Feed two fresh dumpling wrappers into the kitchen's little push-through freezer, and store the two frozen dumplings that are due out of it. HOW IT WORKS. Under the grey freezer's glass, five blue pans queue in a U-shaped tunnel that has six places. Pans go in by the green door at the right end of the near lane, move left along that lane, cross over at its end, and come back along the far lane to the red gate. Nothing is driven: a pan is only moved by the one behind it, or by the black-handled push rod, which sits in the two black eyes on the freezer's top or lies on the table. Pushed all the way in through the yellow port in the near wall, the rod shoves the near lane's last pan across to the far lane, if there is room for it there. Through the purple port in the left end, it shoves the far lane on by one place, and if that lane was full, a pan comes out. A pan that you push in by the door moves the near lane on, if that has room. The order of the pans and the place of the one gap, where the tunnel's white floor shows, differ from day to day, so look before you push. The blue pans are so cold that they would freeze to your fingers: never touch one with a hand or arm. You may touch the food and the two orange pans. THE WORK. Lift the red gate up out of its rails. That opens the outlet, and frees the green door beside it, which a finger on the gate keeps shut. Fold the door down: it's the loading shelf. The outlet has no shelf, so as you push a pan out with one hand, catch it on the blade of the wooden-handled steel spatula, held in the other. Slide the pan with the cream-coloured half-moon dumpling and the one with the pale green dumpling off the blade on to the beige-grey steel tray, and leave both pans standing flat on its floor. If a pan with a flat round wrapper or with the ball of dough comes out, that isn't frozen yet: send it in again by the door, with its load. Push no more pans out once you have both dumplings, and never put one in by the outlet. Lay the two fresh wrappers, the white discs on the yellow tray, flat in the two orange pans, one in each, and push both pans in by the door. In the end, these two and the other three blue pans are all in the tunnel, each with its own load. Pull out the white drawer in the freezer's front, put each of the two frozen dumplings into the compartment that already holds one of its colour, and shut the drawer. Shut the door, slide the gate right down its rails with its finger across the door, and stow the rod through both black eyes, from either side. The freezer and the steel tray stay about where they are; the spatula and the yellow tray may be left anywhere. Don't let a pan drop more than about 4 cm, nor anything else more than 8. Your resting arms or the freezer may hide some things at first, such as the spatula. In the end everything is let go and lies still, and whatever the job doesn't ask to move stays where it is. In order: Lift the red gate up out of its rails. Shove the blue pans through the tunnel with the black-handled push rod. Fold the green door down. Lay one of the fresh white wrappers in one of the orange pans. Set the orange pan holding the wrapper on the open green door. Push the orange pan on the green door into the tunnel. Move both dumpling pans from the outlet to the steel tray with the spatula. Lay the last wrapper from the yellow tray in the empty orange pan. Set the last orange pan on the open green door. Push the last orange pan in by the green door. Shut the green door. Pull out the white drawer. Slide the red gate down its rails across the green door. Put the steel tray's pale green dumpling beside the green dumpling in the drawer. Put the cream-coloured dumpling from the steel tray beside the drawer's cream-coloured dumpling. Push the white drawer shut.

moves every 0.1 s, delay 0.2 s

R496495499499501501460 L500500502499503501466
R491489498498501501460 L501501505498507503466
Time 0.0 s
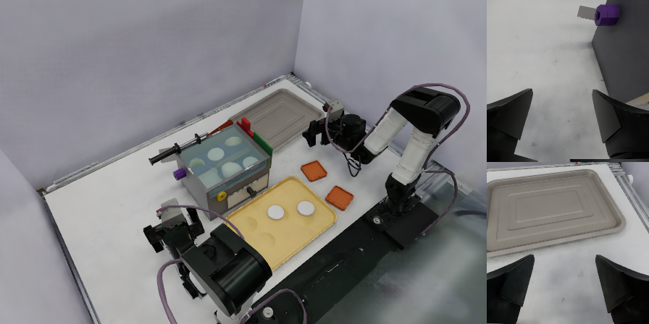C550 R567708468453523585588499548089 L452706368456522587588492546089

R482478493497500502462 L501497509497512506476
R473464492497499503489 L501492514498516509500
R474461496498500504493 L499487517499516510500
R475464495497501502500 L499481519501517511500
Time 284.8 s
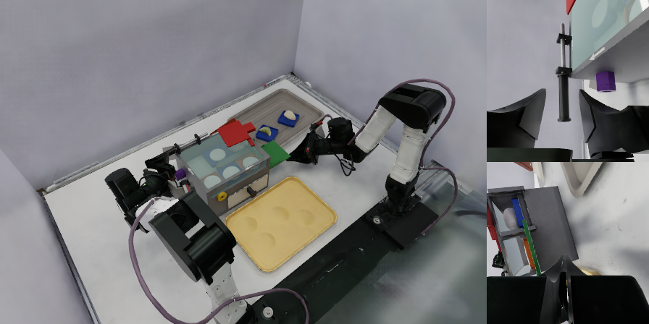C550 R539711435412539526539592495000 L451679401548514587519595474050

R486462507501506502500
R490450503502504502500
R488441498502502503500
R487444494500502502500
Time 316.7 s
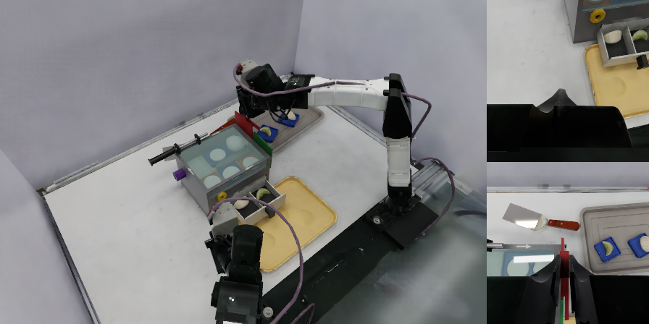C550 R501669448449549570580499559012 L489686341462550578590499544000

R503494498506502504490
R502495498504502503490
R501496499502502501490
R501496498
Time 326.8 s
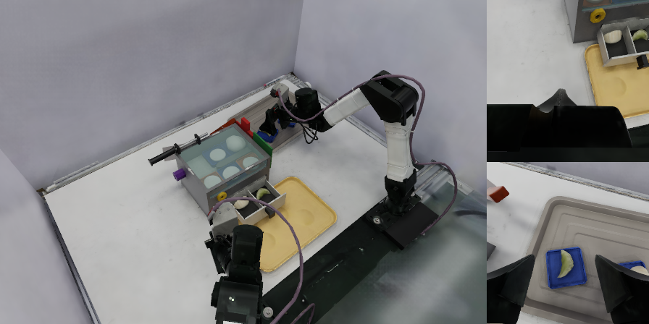C550 R524707478423535553556498583088 L489687341462550578590499544000

R498519501501496502500
R497518499501497501500
R498514499502498501500
R499512499
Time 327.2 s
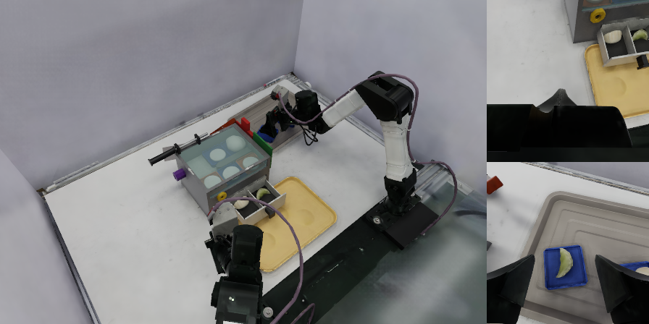C550 R524712479421535551554500584088 L489687341462550578590499544000

R500512499502499501500
R501513498
R501512498501500501500
R500510499
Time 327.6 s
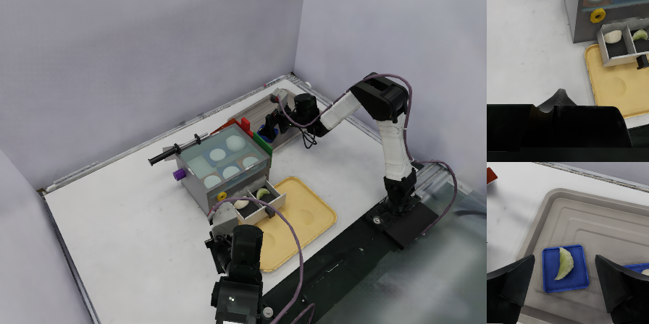C550 R523715479421534551554500584088 L489687341462550578590499544000

R500509500
R500506499
R500504499
hold
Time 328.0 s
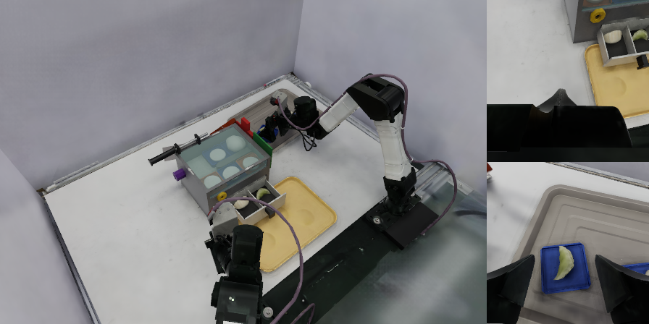C550 R523717479421534551554500584088 L489687341462550578590499544000

hold
R501502499
R501502499
R501502499
R501503498
R501504498
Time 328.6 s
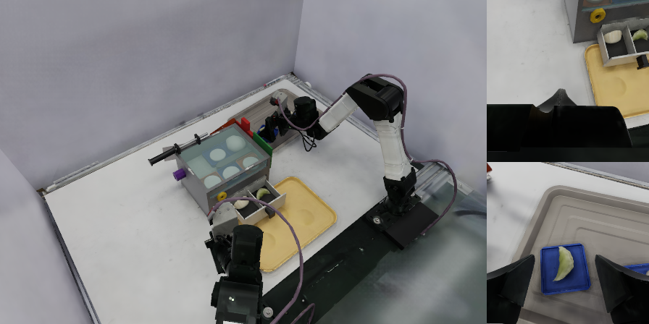C550 R523717479421533551554500584088 L489687341462550578590499544000

R501503498
R501504498
R501504498
R501504498
R501504498
R501504498
R502505498
R502505499
R501503499
hold
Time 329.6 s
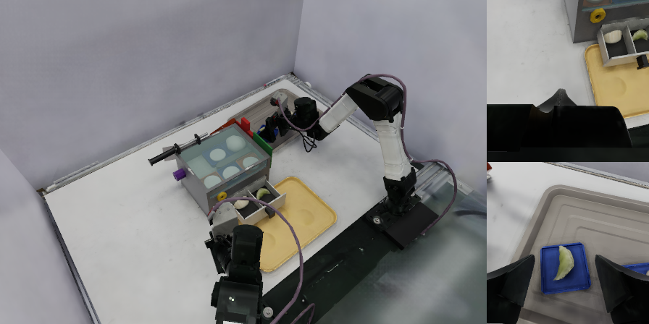C550 R523718479421533551554500584088 L489687341462550578590499544000

hold
hold
R501500500500500499494
R501500500499500499494
R501500500499500499488
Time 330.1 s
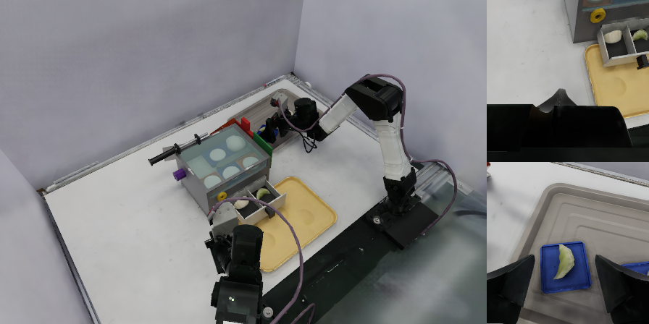C550 R524718479421533551554500584088 L489687341462550578590499544000

R500500500499500499488
R500500499499500499488
R500500499499500499488
R500500500499500499488
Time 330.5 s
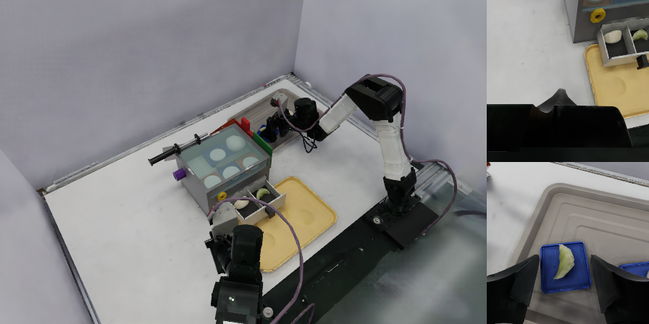C550 R524718479421533551554500584073 L489687341462550578590499544000

R501500500499500499488
R501500500499500499488
R500500500499500499488
R500500500499500499488
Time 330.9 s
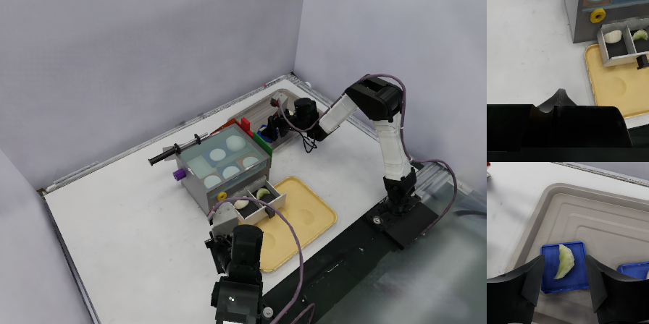C550 R524718479421533551554500584057 L489687341462550578590499544000

R500500499499500499488
R500500500499500499488
R500500500499500499488
R500500500499500499488
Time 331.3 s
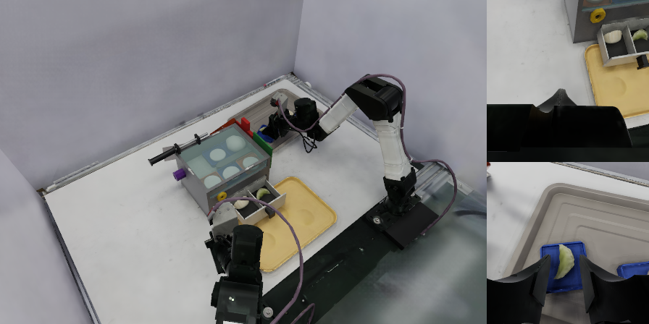C550 R524718479421533551554500584040 L489687341462550578590499544000

R500500500499500499488
R500500500499500499488
R501500500499500499488
R500500500500500500488
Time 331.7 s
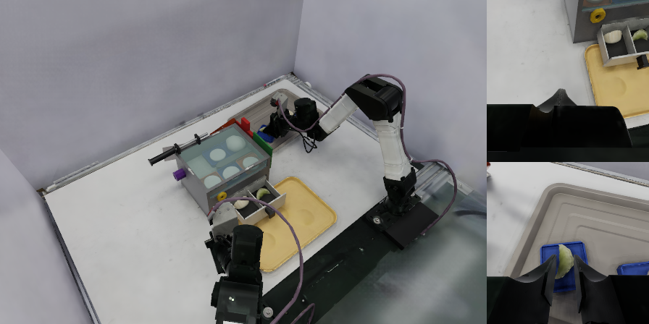C550 R524718479421533551554500584023 L489687341462550578590499544000

R500500500500500500489
R500499500500500500494
R500499500500500500494
R500500500500500500494
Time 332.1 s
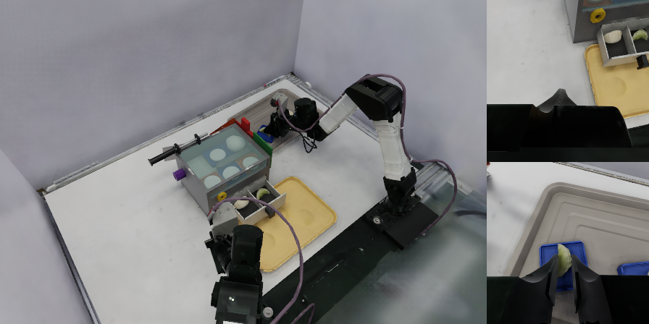C550 R524718479421534551554500584019 L489687341462550578590499544000

R500500500500500500504
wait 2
R499491500
R499482500
R499468498500498499500
R499454496500496499500
R501455483501490498500
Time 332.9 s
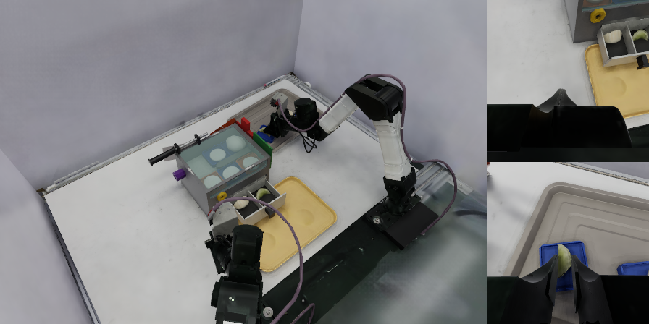C550 R524718479421535551554500584019 L489687341462550578590499544000

R502461471502485497500
R503476469502484496500
R508492459501481493500
R511502453500479491500
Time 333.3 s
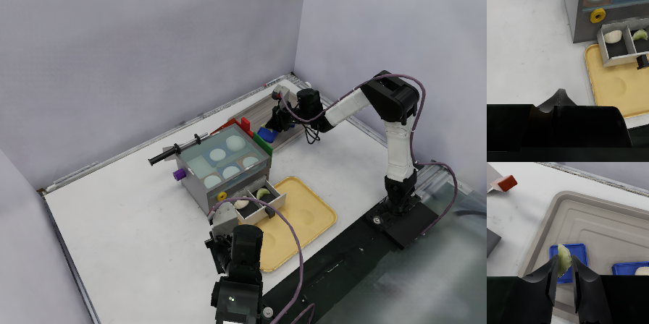C550 R525708475419536546549499587019 L489687341462550578590499544000

R509502457500481493500
R507496455501479494500
R505492452501477495500
R505494457501479495500
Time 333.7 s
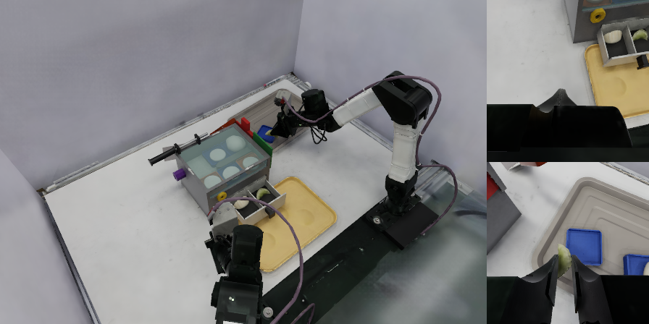C550 R529709464416543533535497594019 L489687341462550578590499544000

R507495453501478495500
R508497450501476494500
R509499455500479494500
R508497452500478494500
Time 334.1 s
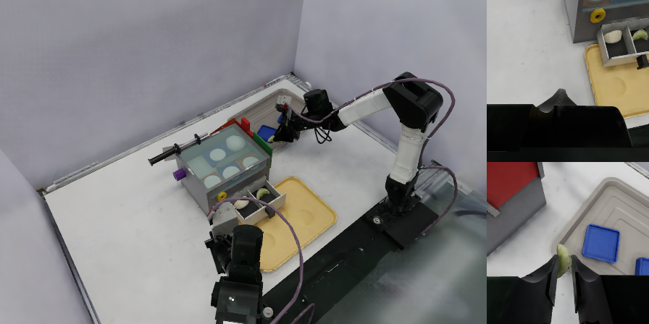C550 R531707454414547519519495598019 L489687341462550578590499544000

R510495449500477494500
R509497455499480495500
R509493451499478495500
R509491450500476494500
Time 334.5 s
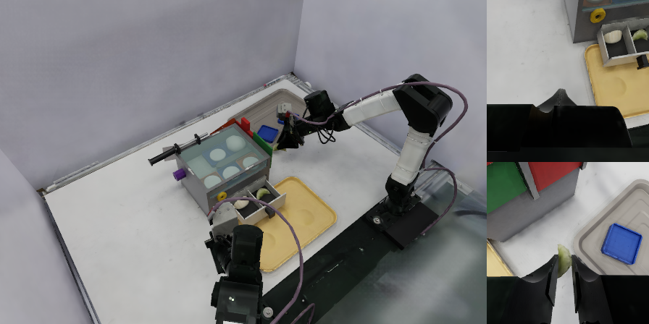C550 R533706443415552504501494600019 L489687341462550578590499544000

R507492457500480495500
R507489454500478495500
R508487454499478496500
R506487460499480497500
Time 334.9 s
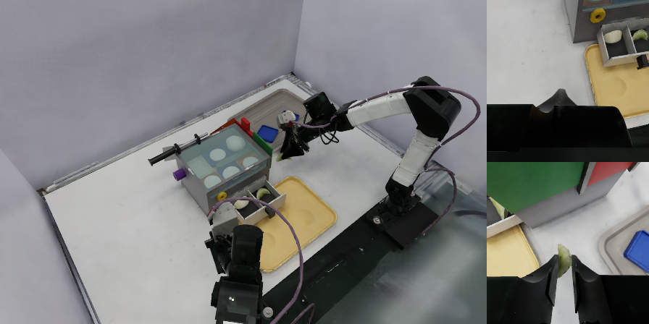C550 R535706431419557489483494598019 L489687341462550578590499544000

R506485459499480497500
R506485461499481498500
R506485462499481498500
R504485469499485499500
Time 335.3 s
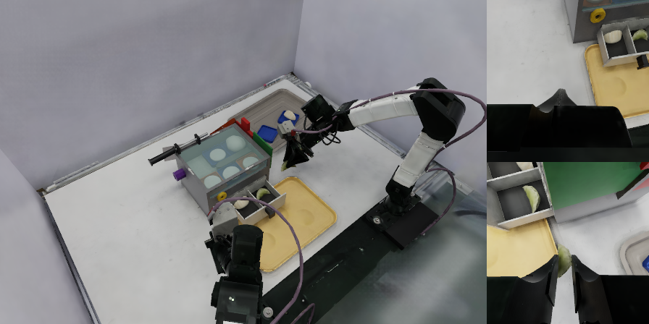C550 R538706421425562476467496594019 L489687341462550578590499544000

R503485474499487499500
R503486477499488500500
R503486478499489500500
R502486480499490501500
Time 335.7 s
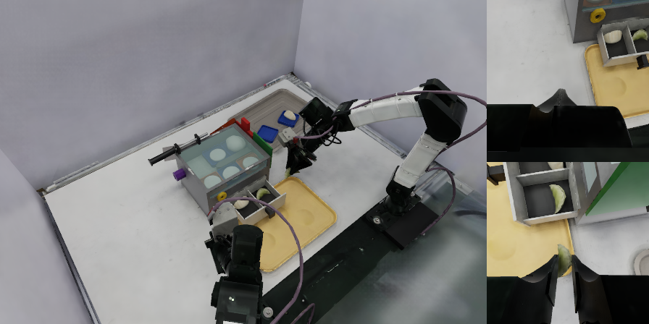C550 R540705413432566468456498590019 L489687341462550578590499544000

R501485482499491501500
R500486484499492501500
R500488484499492501500
R500488487499493501500
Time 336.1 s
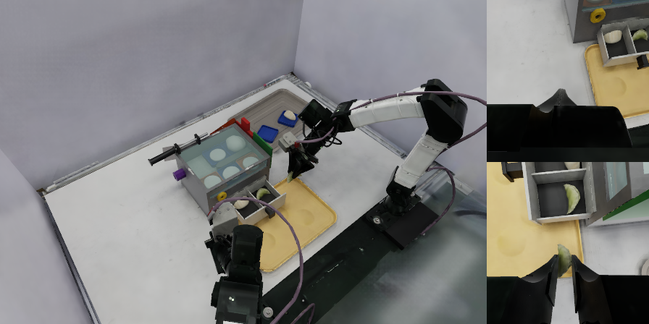C550 R541705409436567464450499586019 L489687341462550578590499544000

R499489491499495501500
R498490495499498502500
R497490496499498502500
R497491496499498502500
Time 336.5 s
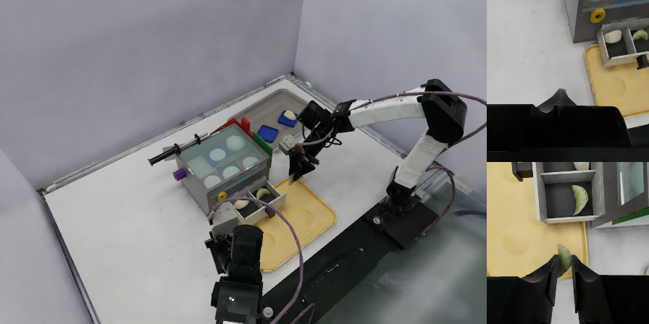C550 R542705407438568461447500585019 L489687341462550578590499544000

R497491496499498502500
R497491496499498502500
R497491496499498502500
R497491496499498502500
R497491496499498502500
R498492496
R500494496
R501496497
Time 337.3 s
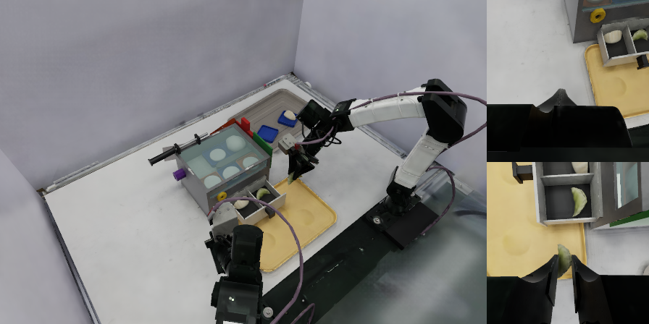C550 R541704407438568461447499585019 L489687341462550578590499544000

R501497497
R500498498
R500497498
R500497498
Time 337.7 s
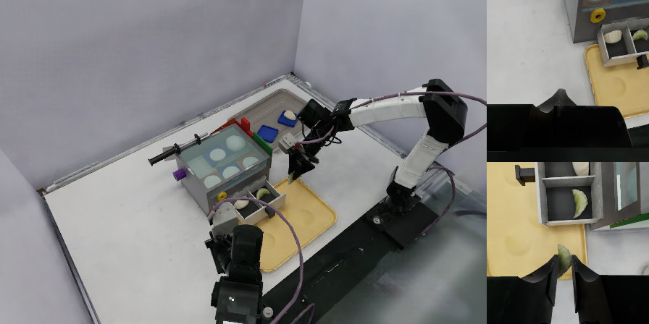C550 R541703406438568461446500584019 L489687341462550578590499544000

R500498498
R500497498
R500498498
R500497498
R500497498
R500497498
R493497497500500502500
R486497496500501502500
R474496488
R464496484500503502500
R460500482500504501500
R463504485501505500500
R468506491501507499500
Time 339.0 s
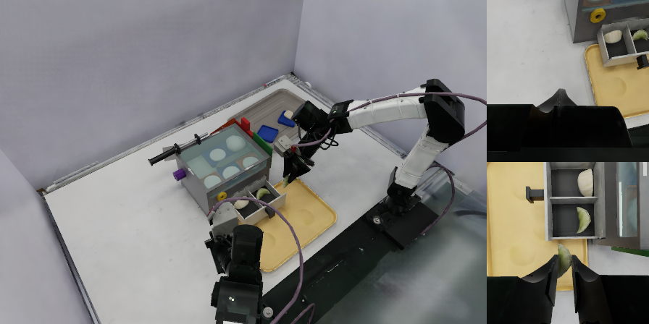C550 R535701400438566458443499582019 L489687341462550578590499544000

R477505499501507500500
R479504502501507500500
R482504503502506500500
R481504501502505500500
